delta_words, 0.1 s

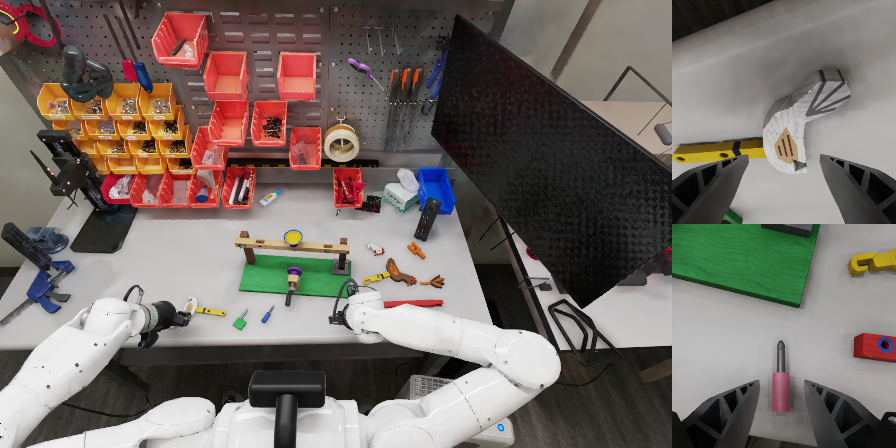R 78 988 426, -7 91 40, 98 -1 19, 31. L -435 997 443, 15 86 48, -96 0 29, 49. Camera 1046, 3 78 62, 100 -3 0

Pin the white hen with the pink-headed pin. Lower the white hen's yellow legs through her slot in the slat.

R left 1 down 3 near 5 tipnear 1 cw 1 L right 0 close 1
